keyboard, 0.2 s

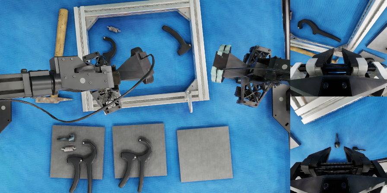R 282 798 68, 1 100 0, 25 0 97, 45. L -112 773 49, -16 99 -1, 39 6 -92, 24. Camera 836, 1 100 3, 100 -1 0

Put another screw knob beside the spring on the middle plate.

L> d8 f2 s23 i1 q8 l1 x24
